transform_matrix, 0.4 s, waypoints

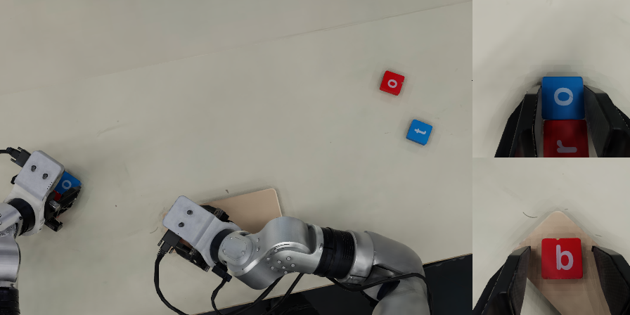R 262 41 23, 47 47 -75, 71 -70 1, 51. L 367 208 12, 45 -49 -74, -73 -68 1, 32. Camera 108 0 1013, 24 -5 -97, -21 -98 0
right matrix: 0.524 0.713 0.466 0.262 0.538 -0.701 0.468 0.041 0.661 0.006 -0.751 0.023; gripper: 0.051
left matrix: 0.512 -0.732 0.450 0.367 -0.539 -0.681 -0.495 0.208 0.669 0.011 -0.744 0.012; gripper: 0.032

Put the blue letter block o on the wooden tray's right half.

right matrix: 0.536 0.689 0.489 0.264 0.520 -0.725 0.451 0.037 0.665 0.012 -0.746 0.032; gripper: 0.052
left matrix: 0.509 -0.735 0.448 0.367 -0.541 -0.678 -0.497 0.207 0.669 0.011 -0.743 0.020; gripper: 0.018
